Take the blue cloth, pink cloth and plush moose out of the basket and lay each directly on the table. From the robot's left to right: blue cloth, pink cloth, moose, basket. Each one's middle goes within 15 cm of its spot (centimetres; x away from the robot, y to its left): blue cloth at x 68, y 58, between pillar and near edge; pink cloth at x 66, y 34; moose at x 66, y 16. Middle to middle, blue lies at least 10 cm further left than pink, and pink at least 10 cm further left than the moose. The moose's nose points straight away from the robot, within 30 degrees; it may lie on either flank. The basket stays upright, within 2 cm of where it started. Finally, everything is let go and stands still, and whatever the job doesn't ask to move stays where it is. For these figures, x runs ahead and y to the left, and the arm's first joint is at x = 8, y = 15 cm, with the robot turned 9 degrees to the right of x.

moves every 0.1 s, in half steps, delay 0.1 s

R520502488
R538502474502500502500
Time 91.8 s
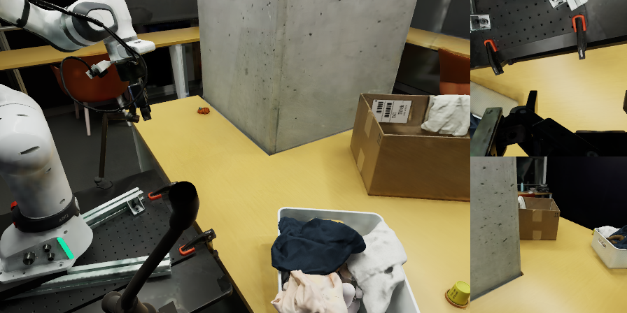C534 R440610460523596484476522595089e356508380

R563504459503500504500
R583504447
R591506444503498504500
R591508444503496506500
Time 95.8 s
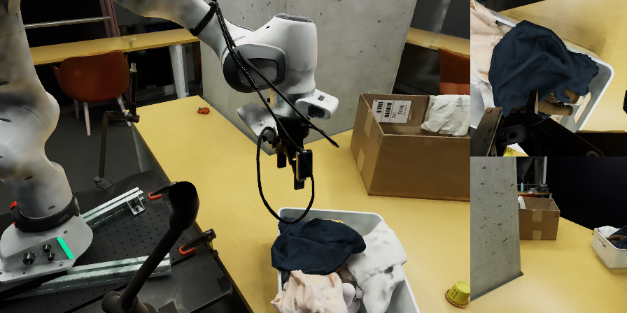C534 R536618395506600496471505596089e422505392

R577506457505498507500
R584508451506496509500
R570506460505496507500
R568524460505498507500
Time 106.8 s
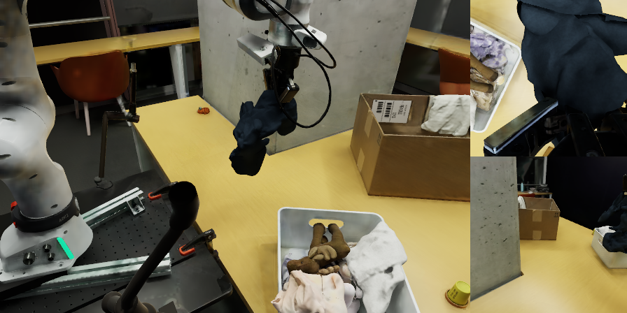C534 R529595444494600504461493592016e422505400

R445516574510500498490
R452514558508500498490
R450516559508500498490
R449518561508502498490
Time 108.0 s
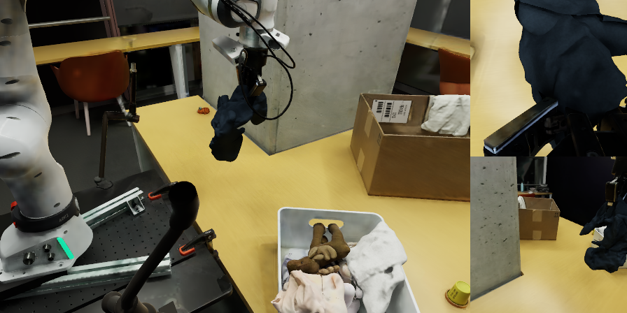C534 R511603474492599508457489590016e420505405

R452542568508502500490
R462536554508502500490
R460538557508502500490
R458538559508502500490
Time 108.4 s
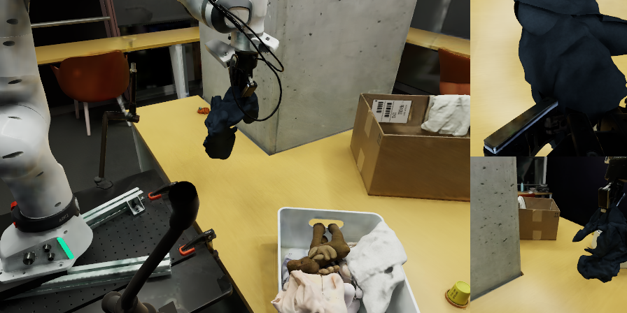C534 R506607483491599510456488589016e420505407

R454542568508500500490
R462536554506502501490
R460538557506502501490
R460538559506502501490
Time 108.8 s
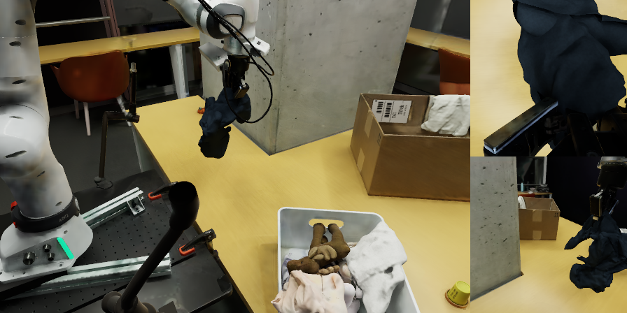C534 R500612492490599511455486588016e422507410

R456542568508500500490
R464534554506500501490
R464536556506500501490
R462538558506502501490
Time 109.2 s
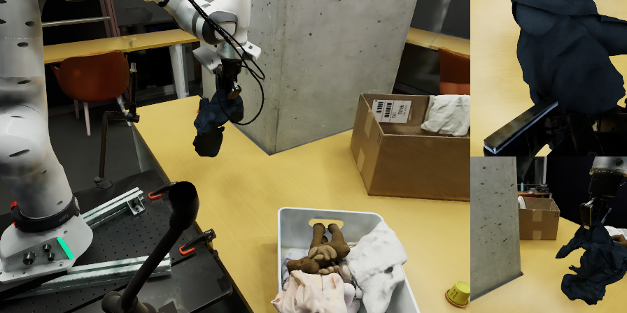C534 R494617502489599512454484587016e423508413

R460540569506502501490
R470532555506502501490
R469534559506500501490
R471534563
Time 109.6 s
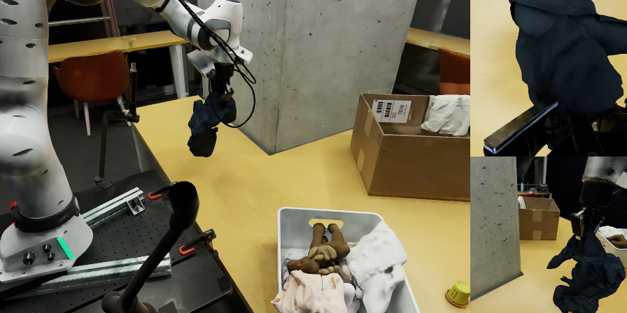C534 R488622511488598514453482586016e425510417

R467538572506500501490
R475532558
R473534562
R472536565504500499490
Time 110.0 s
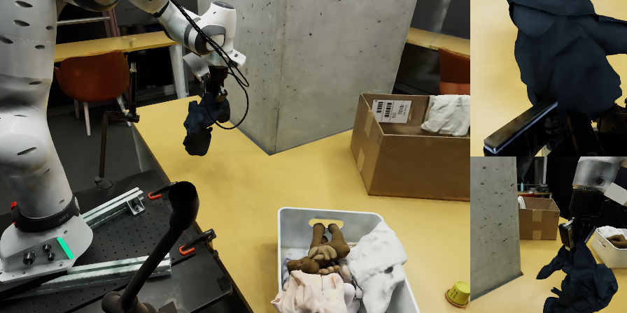C534 R482627520487598516452480586016e427513421

R467538574504498499490
R475532560
R473536562504500499490
R474538564506500499490
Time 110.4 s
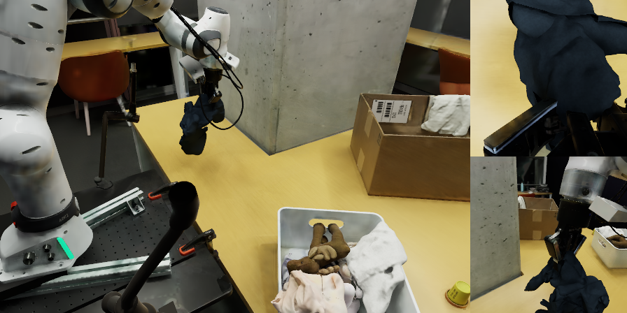C534 R476631529486598516451479585016e430517426

R469542573506500499490
R475534560
R477540561504500501490
R478548563506500501490
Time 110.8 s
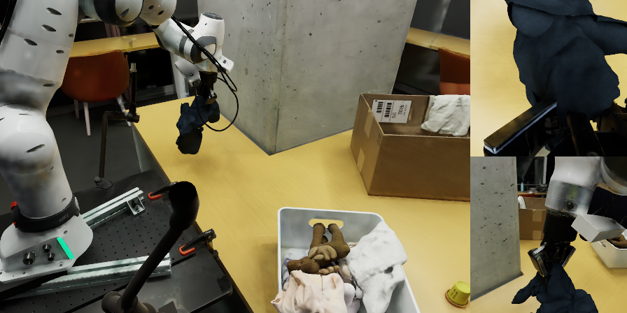C534 R471636538485597518450477584016e432521431

R477556570506498501490
R482548556
R486556556
R490564555
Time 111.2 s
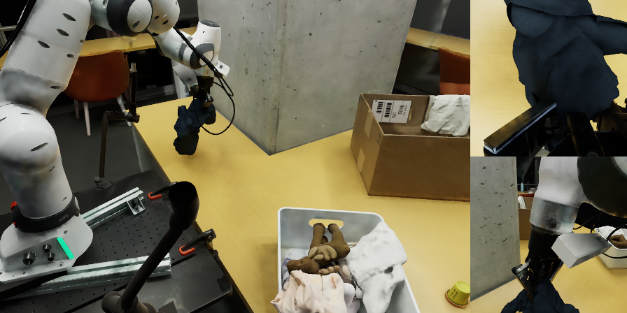C534 R467643546483597519449475582016e434527437

R493572558
R497562547
R502570542
R508578539
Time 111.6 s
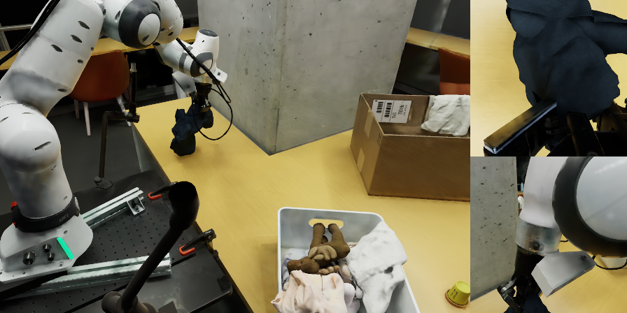C534 R464652553482597519449474582016e436535443

R512586540
R512572532
R514576532
R516580531
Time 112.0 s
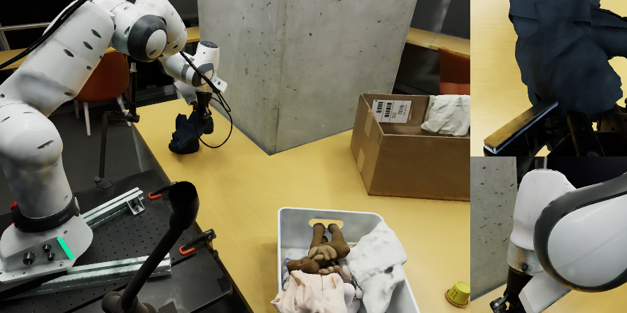C534 R464663558482597519449474582016e438544448

R518582531
R517576527
R515568526
R513558524
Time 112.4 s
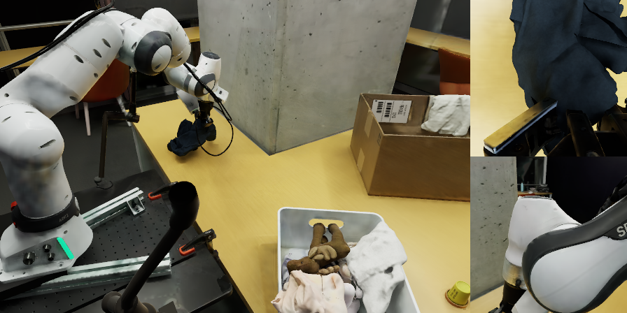C534 R465673561482597519449474582016e439553452

R512548520
R512540518
R511534514
R511530512
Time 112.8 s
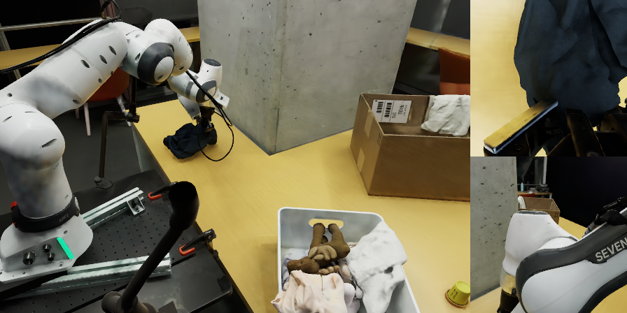C534 R466680563482596519450474583016e439559454

R510528510
R508528509
R507528507
R507524505
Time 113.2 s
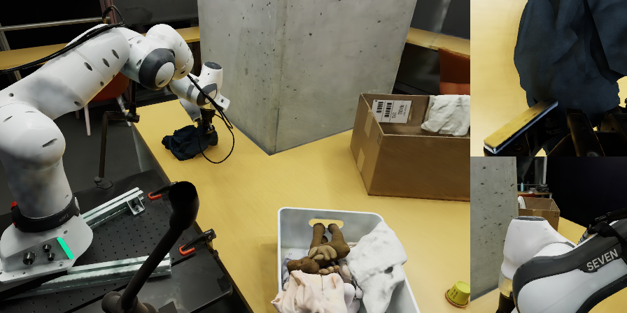C534 R466683565482596520450474583016e439563455

R507518503
R507512503
R506508501
R506506501
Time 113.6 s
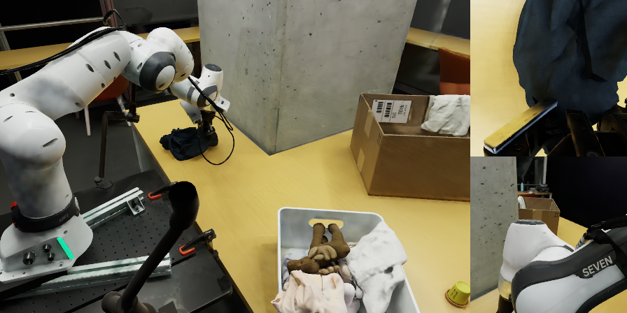C534 R466685565482596520450474583016e439565456

R504506499
R502504500
hold
hold
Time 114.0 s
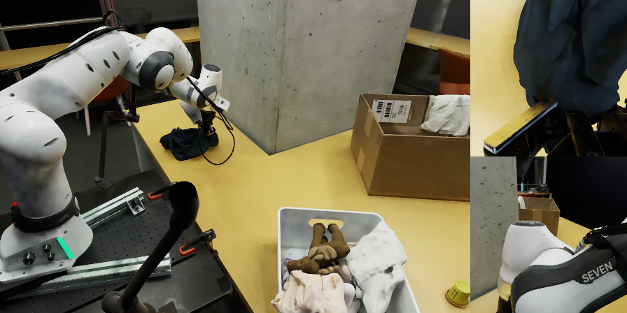C534 R467685566484597520449475582016e438565456

hold
R500500498500500502540
R498500498500500502540
R498500498500500502540
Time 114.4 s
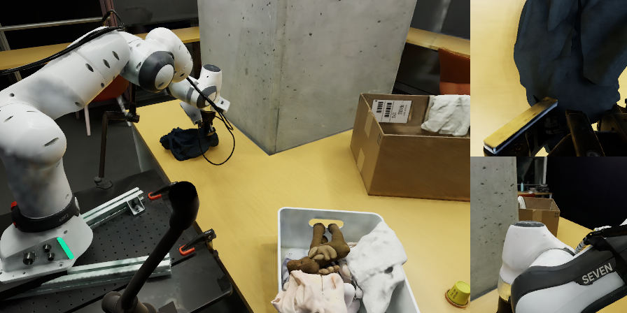C534 R467686566485597520449475582021e438565456

R498500498500500502536
R498500498500500502527
R498500498500500502518
R498500498500500502509
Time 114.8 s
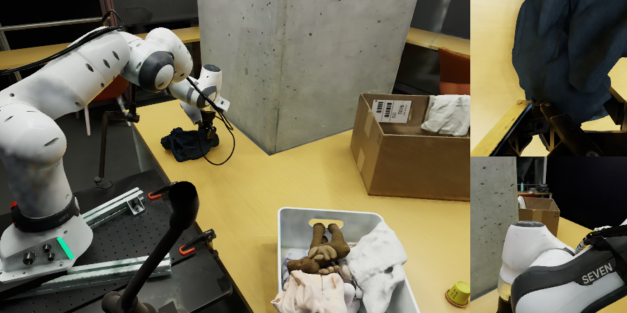C534 R467686566485597520449475582058e438565456

hold
hold
hold
hold
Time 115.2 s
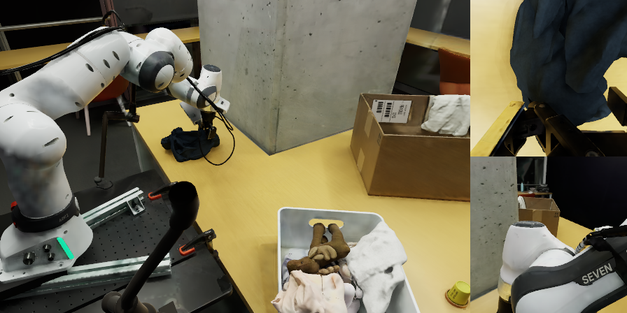C534 R467686565485597520449475583062e438565456

hold
R496498499
R496498499
R496498499
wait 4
R503476493500500498526
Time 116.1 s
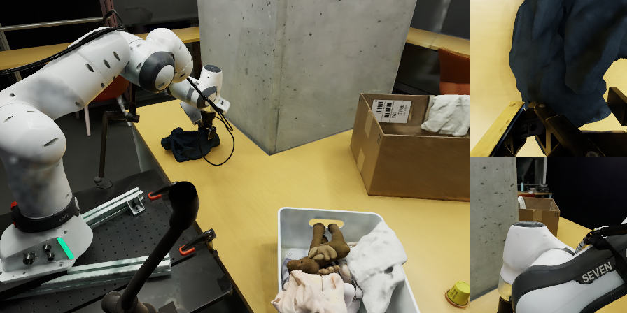C534 R467686565484597520450474583062e438565456

R505454485500500498526
R512418467498502498524
R516386448497502496514
R523372420495504497505
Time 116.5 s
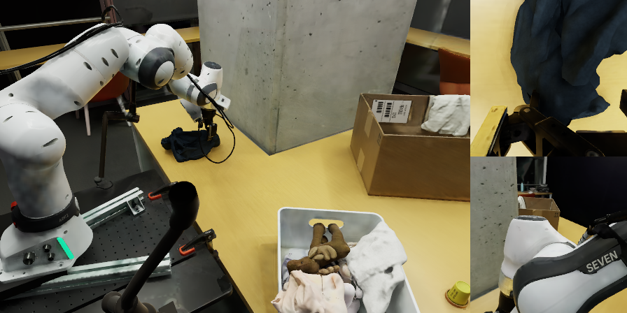C534 R468680565484597521450474582086e439560454

R527370395491504498500
R524396381491504498500
R521422378489502498500
R516442381492502500500
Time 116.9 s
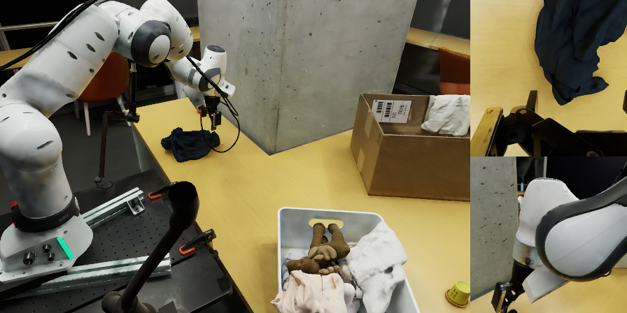C534 R474664554487597521451476584088e439544446

R505462411492502500500
R508468417494502499500
R515470418
R521470410498502498500
